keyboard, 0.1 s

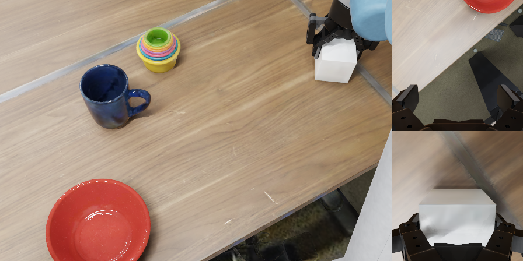R 274 751 615, 0 100 0, 99 0 -12, 62. L -275 482 89, 0 100 -2, 98 -1 -21, 85. Camera 793, 0 86 50, 100 0 0

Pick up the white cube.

R> r6 s1 x40
